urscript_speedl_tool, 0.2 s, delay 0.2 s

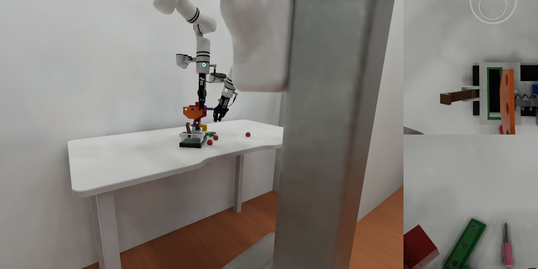R 84 184 1074, -27 91 33, 77 -1 64, 22. L 1 100 898, -2 100 -10, 19 10 98, 4. Camera 273, 0 24 97, 100 0 0

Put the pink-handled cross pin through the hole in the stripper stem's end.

speedl(in_tool([-0.002, 0.000, 0.001, -0.02, 0.00, 0.03]), a=5) # right
rq_move(165) # right
speedl(in_tool([0.000, 0.000, 0.000, 0.00, 0.00, 0.00]), a=5) # left
rq_move(255) # left
